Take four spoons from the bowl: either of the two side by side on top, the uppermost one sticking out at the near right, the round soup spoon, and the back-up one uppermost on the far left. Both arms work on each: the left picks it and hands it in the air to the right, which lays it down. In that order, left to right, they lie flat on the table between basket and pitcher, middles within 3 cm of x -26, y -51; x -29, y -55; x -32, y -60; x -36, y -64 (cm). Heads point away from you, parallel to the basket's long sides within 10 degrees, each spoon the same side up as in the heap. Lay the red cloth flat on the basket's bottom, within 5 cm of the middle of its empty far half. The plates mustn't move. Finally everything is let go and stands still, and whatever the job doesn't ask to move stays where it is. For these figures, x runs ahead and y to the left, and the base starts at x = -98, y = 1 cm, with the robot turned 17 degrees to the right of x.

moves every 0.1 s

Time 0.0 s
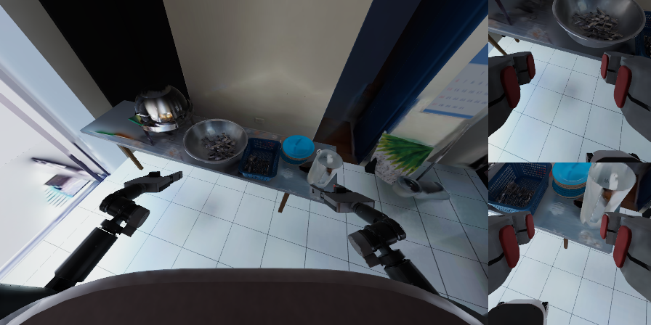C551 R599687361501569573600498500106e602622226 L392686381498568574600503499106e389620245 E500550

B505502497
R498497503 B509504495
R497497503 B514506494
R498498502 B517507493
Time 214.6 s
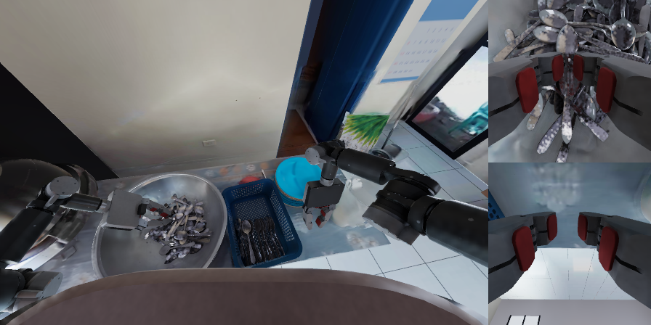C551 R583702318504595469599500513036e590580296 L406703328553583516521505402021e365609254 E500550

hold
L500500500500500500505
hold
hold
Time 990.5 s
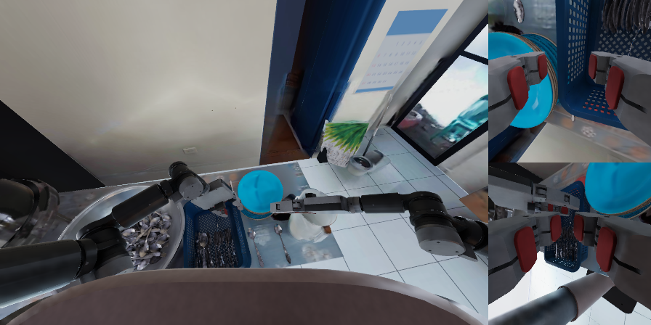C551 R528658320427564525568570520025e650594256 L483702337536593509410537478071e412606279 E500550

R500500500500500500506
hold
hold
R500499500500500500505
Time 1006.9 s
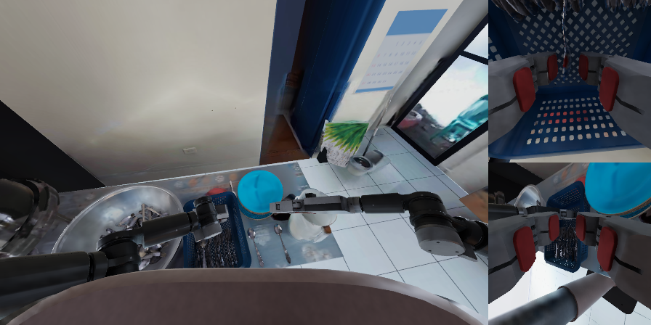C551 R528658320427564525568570520032e650594256 L459731335496598521401499488039e425607272 E500550

L500501501500501500500
R500499500500500500505 L501501501
L500502500
L500501500
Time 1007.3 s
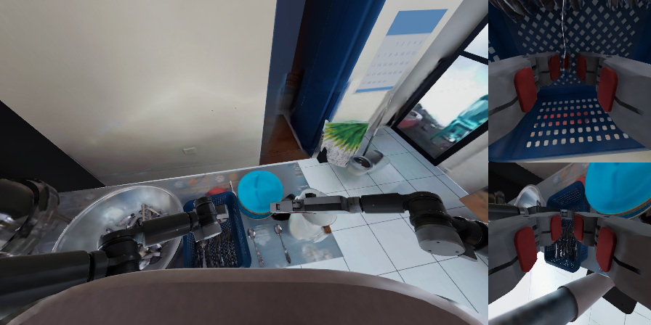C551 R528658320427564525568570520028e650594256 L459732335497598521401499489034e425606273 E500550

L500501501
R500499500500500500505 L500501501
L500501501
L500502501
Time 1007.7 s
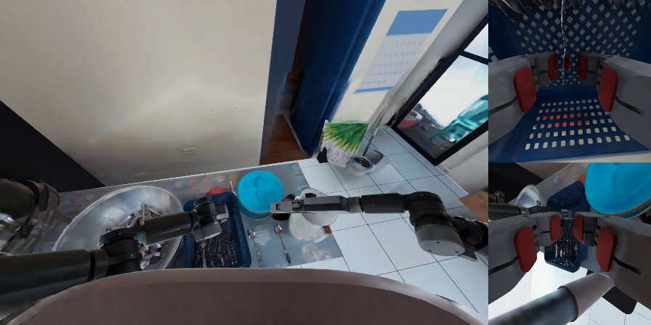C551 R528658320427564525568570520030e650594256 L459733336497598521401499489037e426605274 E500550

R500500500500500500506
L500501500
L500501500
R500499500500500500506 L500502501
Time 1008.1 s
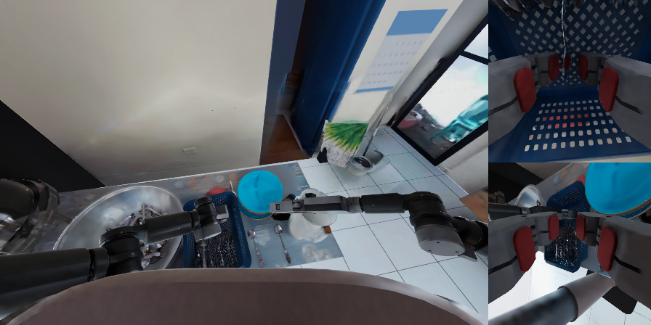C551 R528658320427564525568570520032e650594256 L459733336497598521401499488035e427604274 E500550

L500500500
L500500500
R500500500500500500505 L501503497
L500499499
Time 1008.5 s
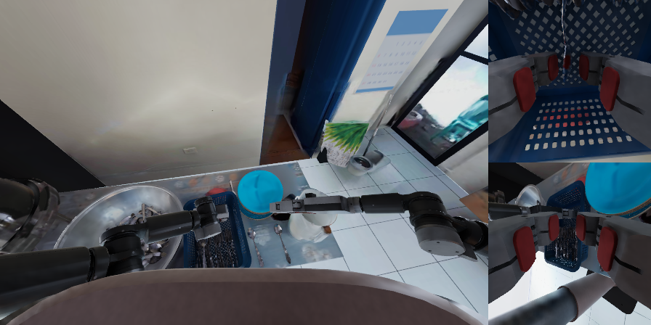C551 R528658320427564525568570520029e650594256 L459733337497598522401499489038e427603275 E500550

L500498499
L501501495
L501500498e498503498
L500499499500500500506
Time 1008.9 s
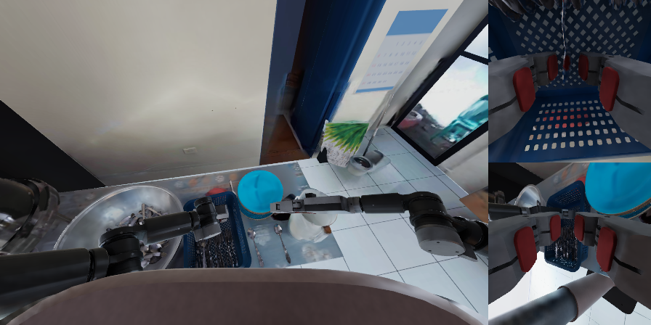C551 R528658320427564525568570520028e650594256 L459733336497598521401500488034e426604274 E500550

hold
R500499500500501500505
L500500500500500500509
hold
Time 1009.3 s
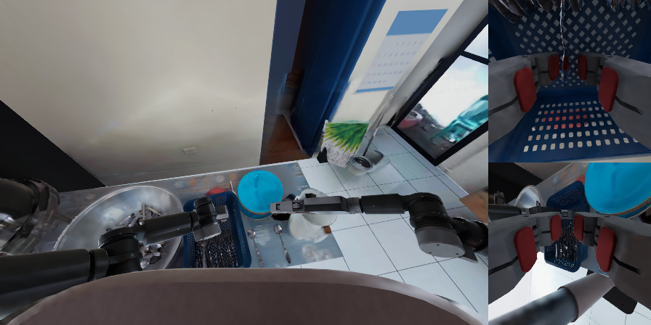C551 R528659320427564525569570519029e651593256 L459733336497598521401499488035e426605274 E500550

R500500500500500500506
hold
Re499503498
Re499503497
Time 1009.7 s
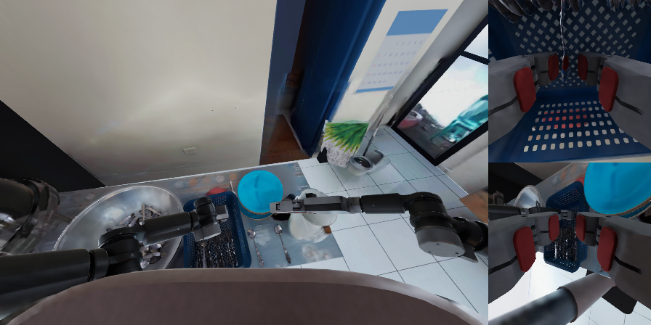C551 R528658320428564525569570520032e650593256 L459733336497598521401499488035e426605274 E500550

hold
hold
hold
L500500500500500500506
